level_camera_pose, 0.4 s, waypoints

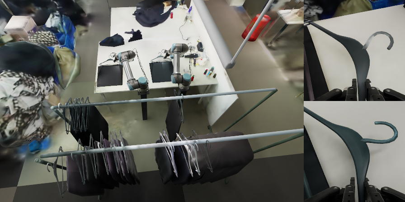R 260 1965 2057, -38 90 22, 39 -6 92, 17. L -618 1960 1962, -56 77 30, 38 -8 92, 17. Camera 2014, 2 86 51, 100 -2 0
R565991764462590522539494592017 L345990741444577530538492592017

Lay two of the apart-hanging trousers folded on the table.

R565998764462591519539497592000 L345996741444578527538495593000
